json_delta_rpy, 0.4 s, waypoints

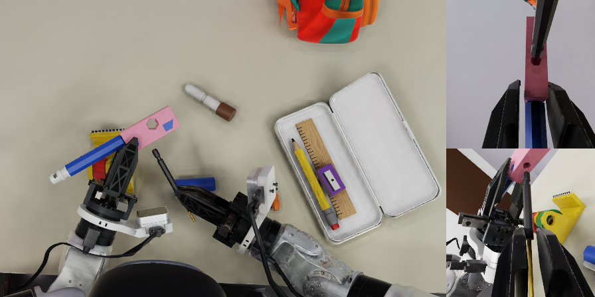R 233 21 91, 45 89 8, 62 -25 -74, 7. L 288 89 127, 89 -34 31, 40 21 -89, 17. Camera 60 -42 913, 28 2 -96, 6 -100 0

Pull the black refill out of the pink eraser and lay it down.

{"right": {"position": {"x": -21.9, "y": -63.8, "z": -7.2}, "rotation": {"roll": -19.5, "pitch": -11.7, "yaw": 16.6}, "grip": 0.00}, "left": {"position": {"x": -9.1, "y": -8.8, "z": -4.0}, "rotation": {"roll": 0.2, "pitch": 4.4, "yaw": -3.5}, "grip": 0.00}}
